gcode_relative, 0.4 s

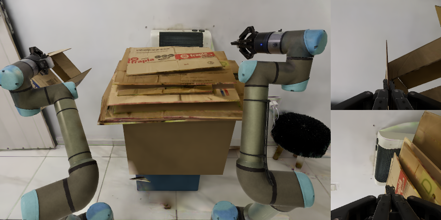R 328 -307 947, 80 54 -26, -21 -14 -97, 1. L 399 548 856, 99 8 -12, -10 -18 -98, 4. Camera -564 1 1213, 83 -1 -56, -1 -100 1

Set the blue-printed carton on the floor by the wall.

T1 G91 G1 X0.0 Y0.0 Z0.0 A0.0 B0.0 C0.0 S0.0
T2 G91 G1 X9.3 Y48.9 Z-89.5 A-8.0 B3.4 C2.4 S0.4
